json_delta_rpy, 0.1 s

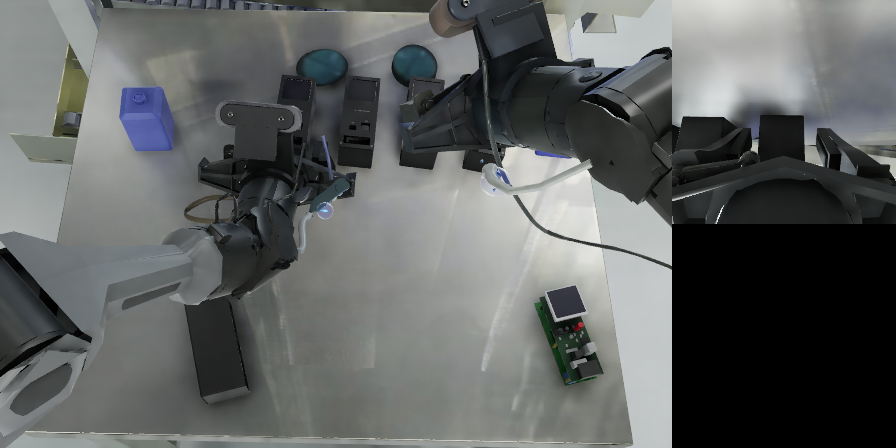R 339 -87 214, 57 31 -76, -43 90 4, 62. L 396 67 24, 81 -9 -58, 10 100 -1, 59. Camera -4 20 712, 41 -1 -91, 1 -100 2

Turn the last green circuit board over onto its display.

{"right": {"position": {"x": -14.8, "y": -16.8, "z": -15.6}, "rotation": {"roll": -1.1, "pitch": 1.9, "yaw": -1.2}}, "left": {"position": {"x": -7.6, "y": -2.0, "z": 13.6}, "rotation": {"roll": -0.6, "pitch": 0.3, "yaw": -0.4}, "grip": 0.70}}
